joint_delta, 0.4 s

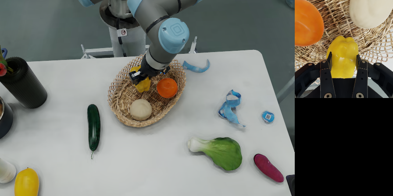R joints 148 -99 -119 -68 81 6, 356 250 76, -2 -31 -95, 82 -55 17, 47. Camera 793 462 858, -43 -19 -88, -41 91 1

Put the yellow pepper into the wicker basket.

R500483490524500499464
